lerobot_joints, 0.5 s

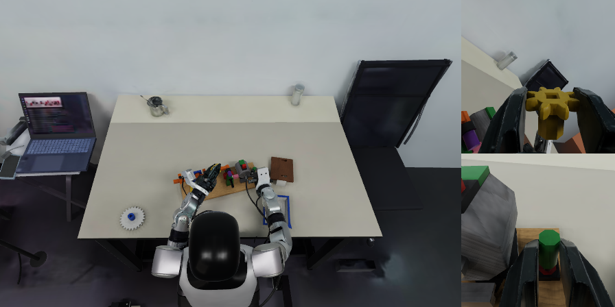R joints -36 -25 17 35 33 4 7, 440 -150 51, 93 27 -26, 27 -96 -1, 14. L joints -23 4 -6 -24 -67 26 13, 350 13 223, 83 -51 20, -46 -45 76, 35. Camera -180 -18 1068, 57 -2 -82, 0 -100 2
{"right_j1.pos": -36.2, "right_j2.pos": -25.1, "right_j3.pos": 16.8, "right_j4.pos": 34.8, "right_j5.pos": 32.6, "right_j6.pos": 4.1, "right_j7.pos": 6.7, "right_grip.pos": 18, "left_j1.pos": -22.6, "left_j2.pos": 4.0, "left_j3.pos": -6.3, "left_j4.pos": -23.7, "left_j5.pos": -67.4, "left_j6.pos": 26.0, "left_j7.pos": 13.3, "left_grip.pos": 44}

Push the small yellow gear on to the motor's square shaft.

{"right_j1.pos": -36.3, "right_j2.pos": -24.0, "right_j3.pos": 17.0, "right_j4.pos": 38.4, "right_j5.pos": 31.8, "right_j6.pos": 1.7, "right_j7.pos": 7.4, "right_grip.pos": 0, "left_j1.pos": -22.6, "left_j2.pos": 4.0, "left_j3.pos": -6.3, "left_j4.pos": -23.8, "left_j5.pos": -67.4, "left_j6.pos": 26.0, "left_j7.pos": 13.3, "left_grip.pos": 0}
